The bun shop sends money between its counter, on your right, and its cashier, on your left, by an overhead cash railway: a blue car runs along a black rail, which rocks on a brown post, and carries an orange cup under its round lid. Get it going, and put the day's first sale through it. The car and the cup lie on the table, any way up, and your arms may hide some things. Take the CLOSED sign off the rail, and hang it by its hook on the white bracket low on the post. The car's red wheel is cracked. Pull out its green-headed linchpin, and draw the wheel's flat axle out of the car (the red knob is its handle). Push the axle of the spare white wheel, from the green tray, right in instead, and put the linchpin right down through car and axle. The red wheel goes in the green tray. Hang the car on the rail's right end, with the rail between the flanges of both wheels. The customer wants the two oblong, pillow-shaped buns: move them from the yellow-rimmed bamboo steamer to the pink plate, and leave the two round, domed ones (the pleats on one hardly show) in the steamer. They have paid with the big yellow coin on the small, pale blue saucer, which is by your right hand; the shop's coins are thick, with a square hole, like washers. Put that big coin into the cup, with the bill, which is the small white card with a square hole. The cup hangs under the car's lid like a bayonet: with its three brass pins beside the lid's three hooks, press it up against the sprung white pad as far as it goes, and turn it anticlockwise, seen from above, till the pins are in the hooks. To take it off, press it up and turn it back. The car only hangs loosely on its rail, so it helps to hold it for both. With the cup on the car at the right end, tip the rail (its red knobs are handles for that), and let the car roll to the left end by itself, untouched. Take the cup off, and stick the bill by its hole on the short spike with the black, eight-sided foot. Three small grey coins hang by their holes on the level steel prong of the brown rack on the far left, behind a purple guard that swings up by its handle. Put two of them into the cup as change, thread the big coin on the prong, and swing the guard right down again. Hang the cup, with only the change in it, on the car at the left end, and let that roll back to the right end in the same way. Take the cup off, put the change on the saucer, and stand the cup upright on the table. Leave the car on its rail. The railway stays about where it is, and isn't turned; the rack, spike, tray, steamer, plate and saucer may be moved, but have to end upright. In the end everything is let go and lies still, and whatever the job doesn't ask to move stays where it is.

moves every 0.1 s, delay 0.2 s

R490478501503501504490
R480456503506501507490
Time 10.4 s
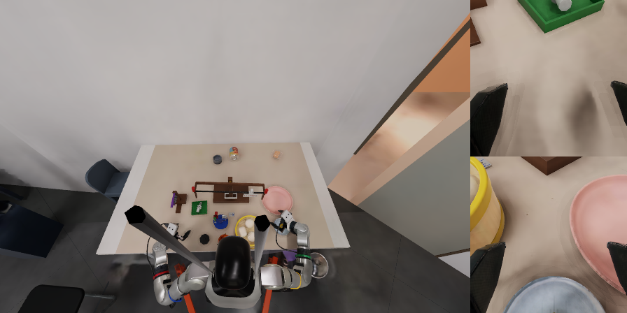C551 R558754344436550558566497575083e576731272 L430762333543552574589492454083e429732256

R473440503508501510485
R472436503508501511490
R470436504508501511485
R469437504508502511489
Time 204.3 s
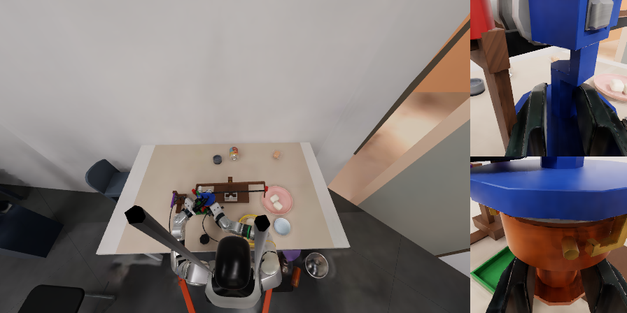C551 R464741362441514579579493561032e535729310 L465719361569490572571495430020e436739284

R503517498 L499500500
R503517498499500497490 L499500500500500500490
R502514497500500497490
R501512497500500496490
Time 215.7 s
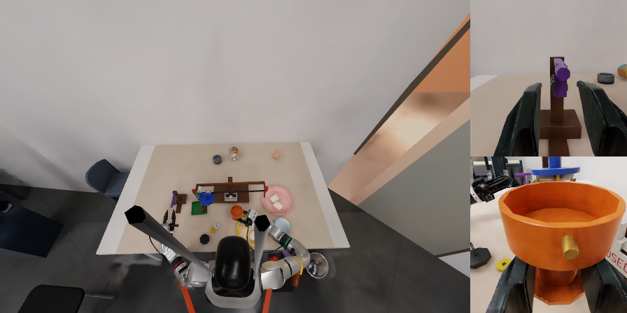C551 R502735341409508540540499592032e575723290 L413736347499470595600500501029e445748271

L501497514499500499500
L501499512
L501500509
L501498508
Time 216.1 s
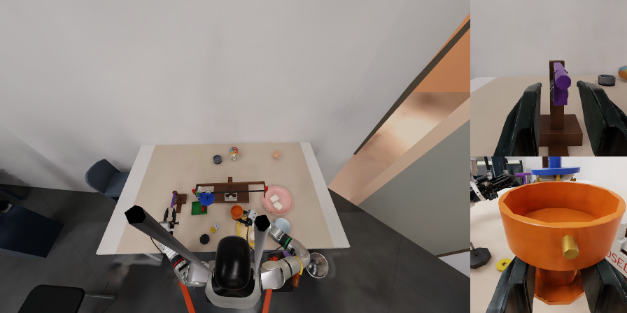C551 R502735341409508540540499592032e575723290 L413735351499471596600500501029e445747273

L500499509
L500498510
L501498510
L501499508
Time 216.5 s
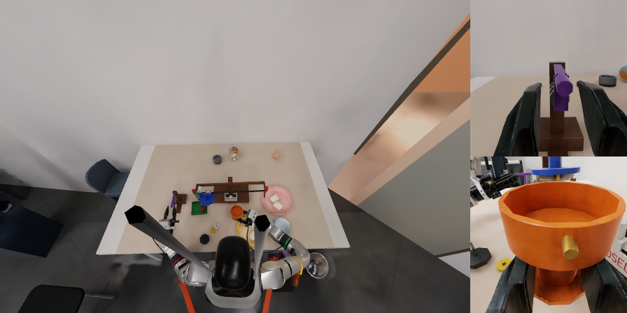C551 R502735341409508540540499592032e575723290 L413734353499471596600500501029e444747274

L501500505500500499480
L501500503500500499480
L501500502500500499489
L501500502
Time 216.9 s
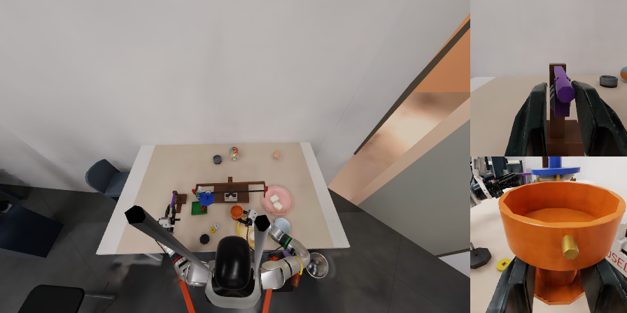C551 R502735341409508540540499592032e575723290 L413734355499471596600500501012e444747276

L501500502
L501500502
L501500502
hold
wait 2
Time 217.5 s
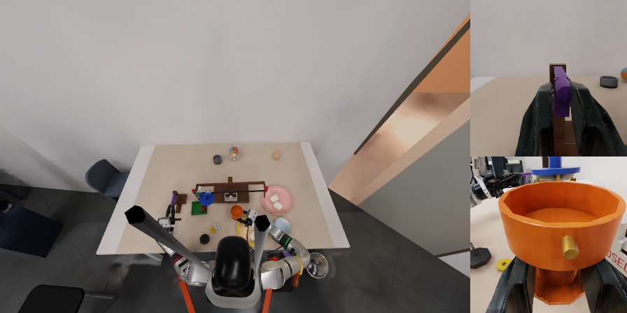C551 R502735341409508540540499592032e575723290 L413734355498471596600500502012e444747276

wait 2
L500496501492500500500
L500491501484500499500
L501487502478501499500
L501485503478501499500
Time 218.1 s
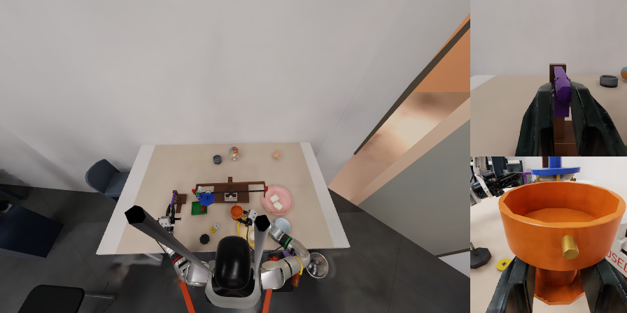C551 R502735341409508540540499592032e575723290 L413733355498479598600500501012e442745274

L501485504478500498500
L501487503478500498500
L500488503477500498500
L499489504477500498500
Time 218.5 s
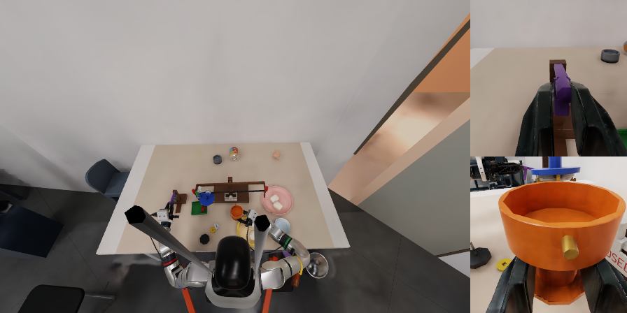C551 R502735341409508540540499592032e575723290 L413728357498507600600500502012e433739272

L499487505478500498500
L499491505477500497500
L498491506478500497500
L498490507478500497500
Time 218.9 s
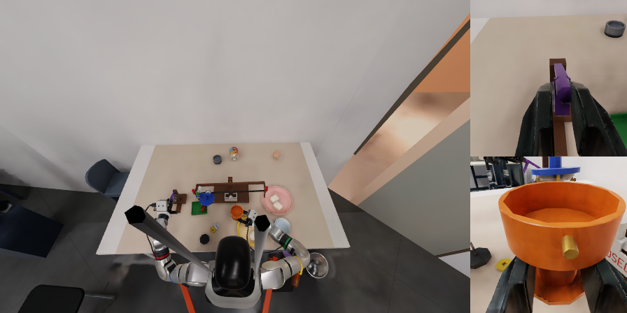C551 R502735341409508540540499592032e575723290 L413724360498534594600502501012e425726278

L498493504486499497516
L498500500493499497516
L497503498498499498510
L496496500
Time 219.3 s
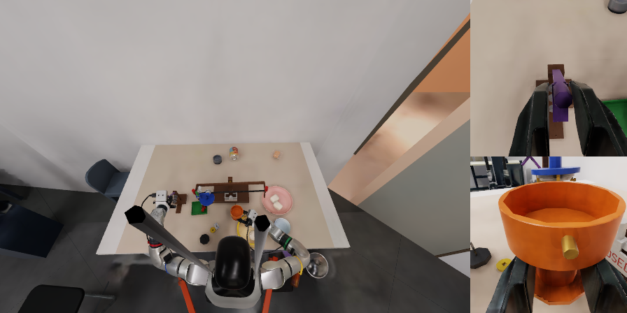C551 R502735341409508540540499592032e575723290 L414722362500553585600500500025e422715286

L496494500
L496493500503499499500
L497493501503499499500
L498495500
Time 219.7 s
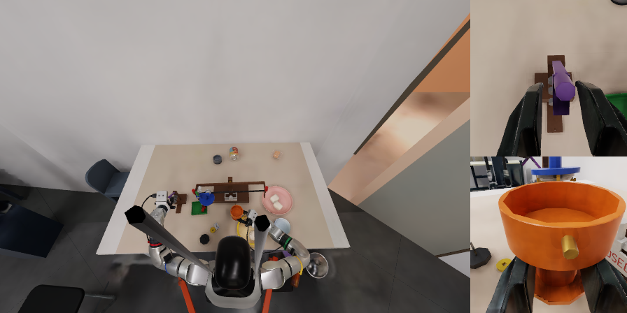C551 R502735341409508540540499592032e575723290 L414723361499554584600500501026e422715286

L499498500
L500498500
hold
hold
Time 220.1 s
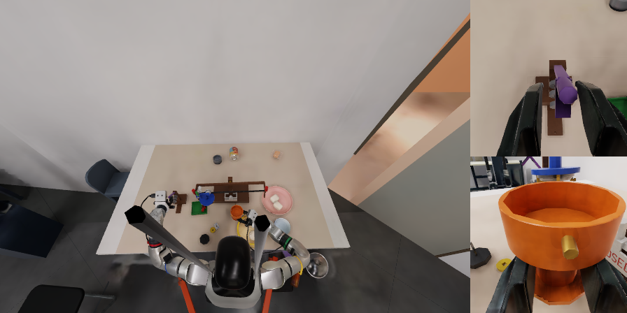C551 R502735341409508540540499592032e575723290 L413722362499552585600499501026e422716285

R496505505506501497490 L500498485502500500500
R492510510513503494490 L500496470504500500500
R494508509512503495490 L500495475504500500500
R495507509513503494490 L500504485509500500500
R495507510513504494490 L498522489511499500500
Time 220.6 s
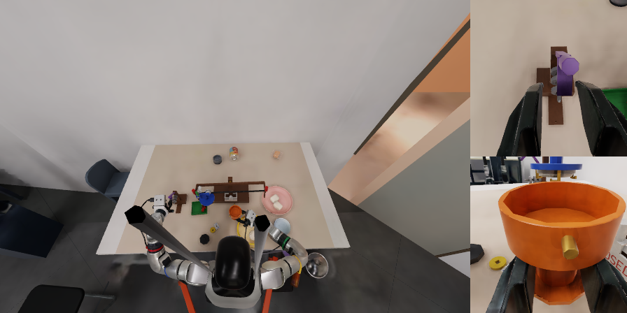C551 R499738343410509542541490591032e573725291 L413722354499551586600499502026e422720279

R493508510513503494490 L496526489512499501500
R497505506509502496490 L495521493515498503505
R499501503505501498490 L496521496515499503505
L497524496513499502500
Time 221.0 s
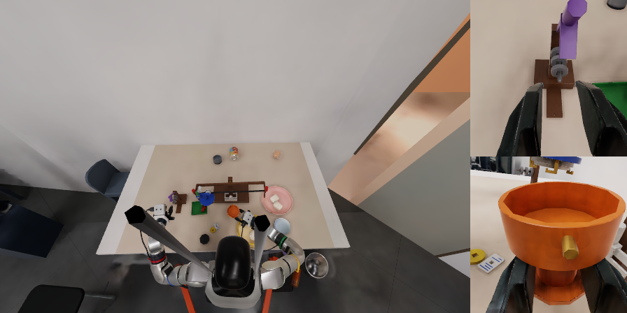C551 R498741346412509546543476587032e571727292 L412731351499540592600496503028e426729271

L499513498508500503500
L501511505505500503500
L503508511504501503500
L504510513504501502500
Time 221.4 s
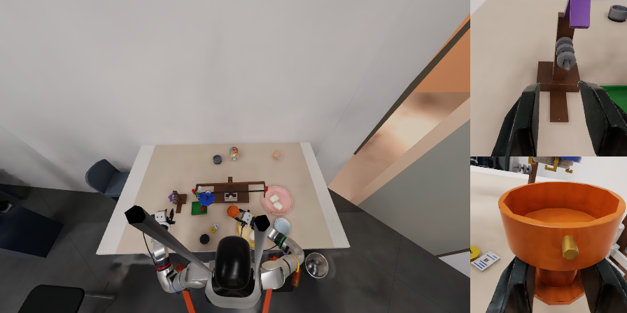C551 R498741346412509547543474586032e571728292 L411737350498528596600497504031e431737267

L504509511503501502500
L504508509503501502500
L504508508
L504507507502501501500
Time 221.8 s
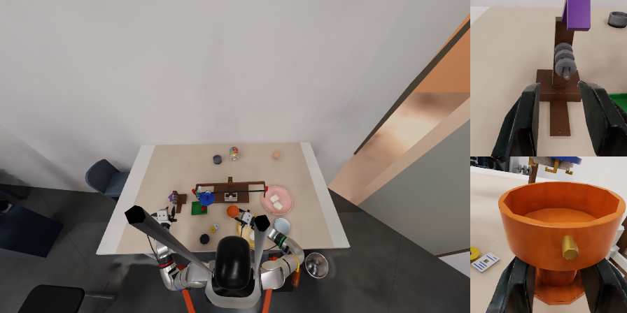C551 R498741346412509547543474586032e571728292 L412739355498523597600498503031e432738269

L504507507502501501500
L504507507502502501500
L504505504
L504505502
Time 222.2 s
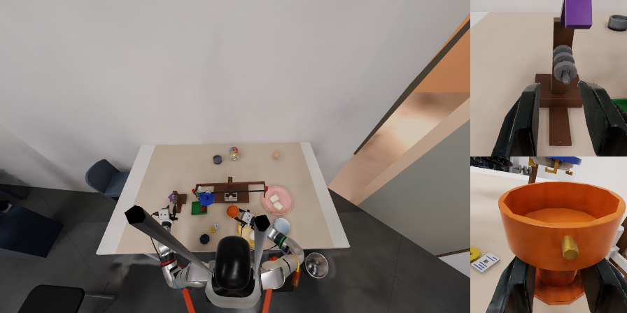C551 R498740346412509546543474586032e571728293 L413740357498519598600499502031e433739270

L503504500
L503504500
L503503500
L504503500
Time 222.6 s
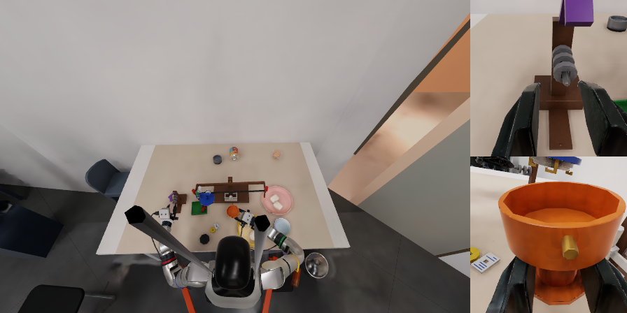C551 R498740346412509547543474586032e571728293 L413741358499519598600499502031e434740271

L503502500
L502501500
hold
hold
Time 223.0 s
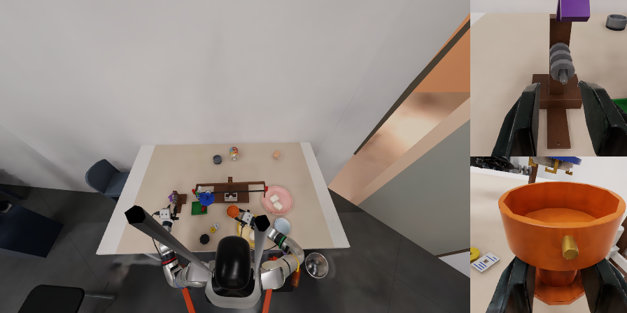C551 R498740346412509547543474586032e571728293 L413741358499519598600499501031e434740271

hold
L500501507500499500500
L500502514
L499503517
L498504513499498500500
L497502510
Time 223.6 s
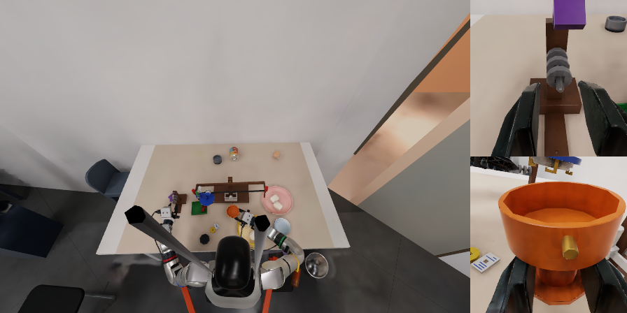C551 R498740346412509547543474586032e571728293 L414741361499519598600499501031e434740274

L498500509
L498500509
L499500510
L498499510
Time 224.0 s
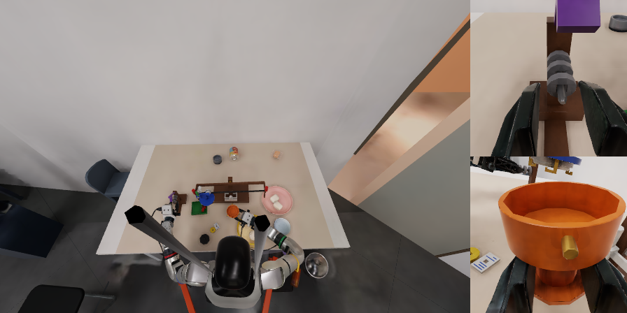C551 R498740346412509547543474586032e571728293 L414742365498520598600499502031e434740277

L498499508
L498499505500500501469
L499498503500500501469
L500498502500500500479
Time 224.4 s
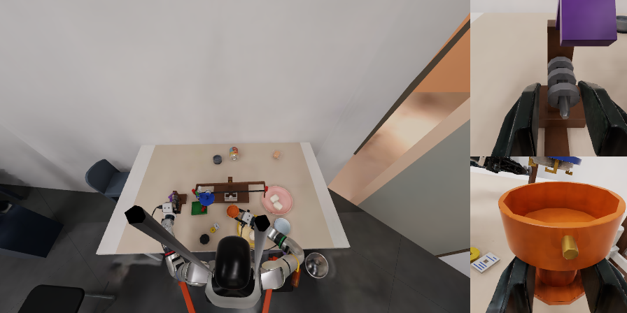C551 R498740346412509547543474586032e571728293 L413743367497520598600499503021e434739279

L500498502500500500479
L500498502500500500479
L500497502
L500498501
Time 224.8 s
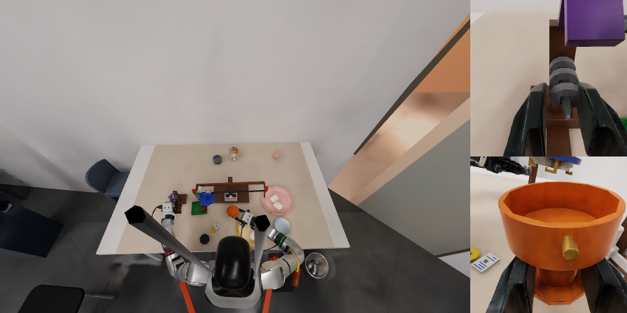C551 R498740346412509547543474586032e571728293 L413743367497520598600499503021e434739280

hold
hold
hold
L501499492
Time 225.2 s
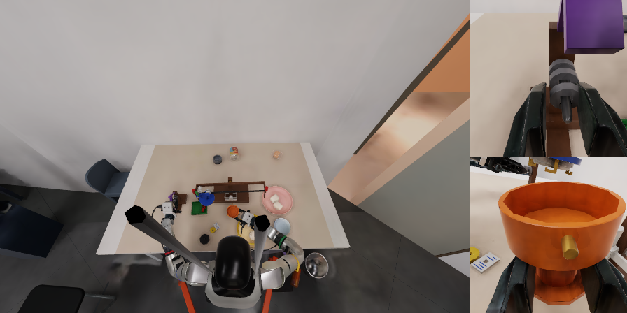C551 R498740346412509547543474586032e571728293 L413742367498520598600499503021e434739279

L501498483
L502497473
L503496470502501499490
L513492473500507503490
L522485479499514508490
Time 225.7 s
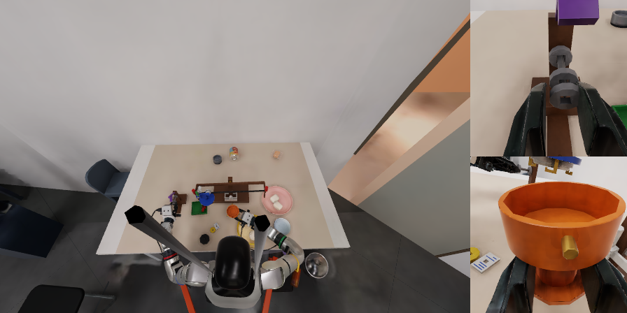C551 R498740346412509547543474586032e571728293 L414743360497521598600501503021e433739273

L529482482498518511490
L530483482498519512490
L531486483497519511490
L530486484497519511490
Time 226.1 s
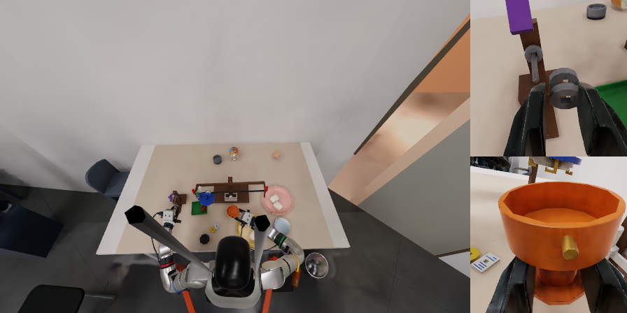C551 R498740346412509547543474586032e571728293 L422738353514524596598512483021e431736265

L531487486497518511490
L532489486496518511490
L534490489495517511490
L535492491493517511490
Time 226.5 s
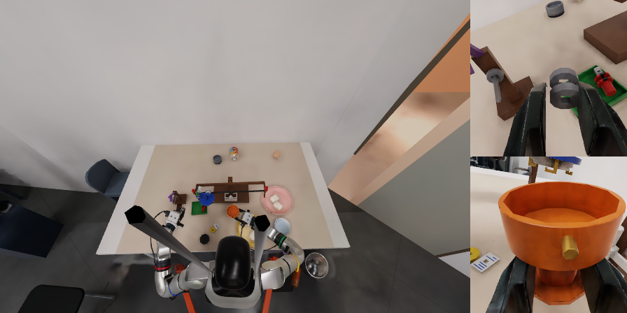C551 R498740346412509547543474586032e571728293 L434733348532531589588526459021e427731263

L537493493493517511490
L538495494492517511490
L539496495492516511490
L538497496492516511490
